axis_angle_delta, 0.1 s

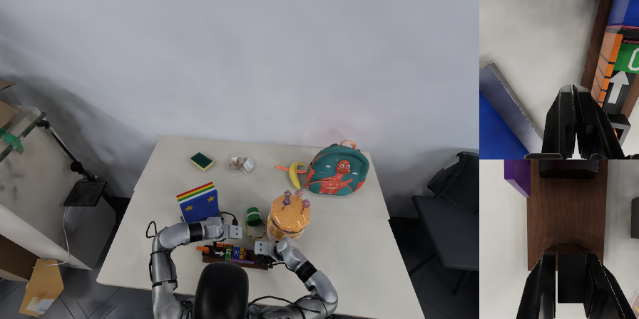R 254 -136 25, 1 42 -91, 100 -3 0, 14. L 304 43 60, 11 -10 -99, -99 -9 -11, 0. Camera -78 -38 1030, 64 3 -77, 8 -100 3

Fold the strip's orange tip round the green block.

right position: -0.5 -0.3 -0.6; rotation: -0.34 0.81 -0.49 1.8; gripper: 0.0
left position: 0.4 0.1 2.4; rotation: -0.04 0.31 -0.95 1.5
